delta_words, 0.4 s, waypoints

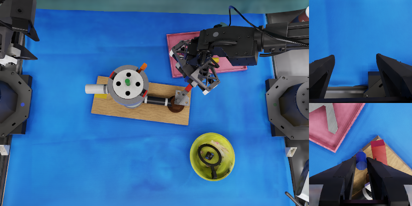R 121 595 208, 0 100 0, 63 0 -78, 12. L -295 505 251, 25 97 -1, 2 -2 -100, 47. Camera 668, 3 98 21, 100 -3 0

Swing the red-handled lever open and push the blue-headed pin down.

R right 43 down 1 near 39 tipright 1 close 12 L right 0 open 1
